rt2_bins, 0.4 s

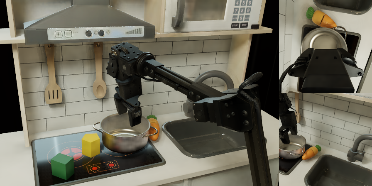R 378 98 80, 10 -16 -98, -99 -16 -7, 51. Camera -207 318 396, 85 -36 -39, -38 -93 3

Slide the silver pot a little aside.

0 128 129 127 128 128 128 0
